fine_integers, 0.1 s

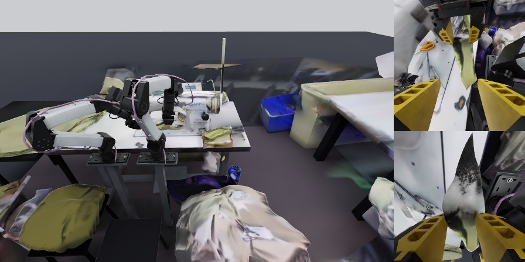R 148 -180 139, -4 14 -99, -99 -16 2, 42. L 121 -58 168, 25 -72 -64, -97 -23 -11, 63. Camera -680 -323 712, 79 -2 -61, -2 -100 0
14828,-17967,13906,-23240,19795,1864,4246,12064,-5765,16791,19295,-16016,9951,6298

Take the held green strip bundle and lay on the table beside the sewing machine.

15684,-16605,15187,-22793,19625,359,3522,12758,-6788,16426,19318,-15778,10271,6240
